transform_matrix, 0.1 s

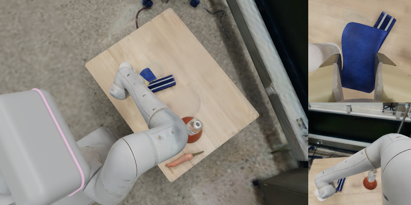R 427 196 148, 36 11 -93, 29 -96 0, 54. Camera 294 -117 1394, 10 15 -98, 84 -55 0
matrix: 0.887 0.293 0.358 0.427 0.273 -0.956 0.106 0.196 0.373 0.003 -0.928 0.148; gripper: 0.054

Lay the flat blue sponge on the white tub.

matrix: 0.915 0.251 0.316 0.406 0.236 -0.968 0.086 0.283 0.327 -0.004 -0.945 0.167; gripper: 0.014
